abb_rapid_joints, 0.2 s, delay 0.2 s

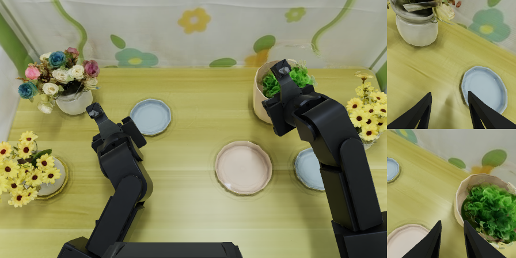R joints -17 22 10 -108 -27 14 71, 470 -185 157, 67 30 -68, 50 -86 12, 29. L joints 8 -1 -25 101 1 56 -52, 449 168 70, 75 25 -62, 46 -86 21, 48. Camera 83 -13 757, 47 0 -88, 0 -100 0
T_ROB_R: MoveAbsJ [-16.9,21.6,10.3,-108.0,-27.0,13.9,71.3], vmax, fine, tool0;
T_ROB_R: g_MoveTo 29.3;
T_ROB_L: MoveAbsJ [8.3,-1.4,-25.5,100.7,0.9,56.0,-52.4], vmax, fine, tool0;
T_ROB_L: g_MoveTo 48.2;

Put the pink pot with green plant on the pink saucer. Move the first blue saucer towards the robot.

T_ROB_R: MoveAbsJ [-20.7,21.6,12.1,-103.8,-27.4,12.9,69.3], vmax, fine, tool0;
T_ROB_R: g_MoveTo 30.1;
T_ROB_L: MoveAbsJ [13.5,0.0,-24.5,95.3,0.8,56.1,-58.2], vmax, fine, tool0;
T_ROB_L: g_MoveTo 39.3;
